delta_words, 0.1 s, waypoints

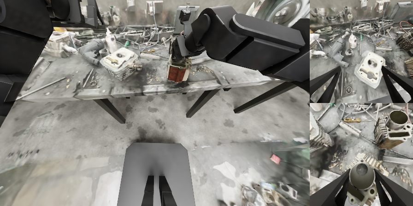R 107 228 369, -23 82 52, 92 1 39, 56. L -226 123 382, 9 65 75, 99 -1 -11, 99. Base. Camera 333, 0 87 50, 100 -1 0

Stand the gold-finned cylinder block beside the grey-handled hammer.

R right 0 tipaway 0 close 41 L down 1 tipaway 0 B500500499
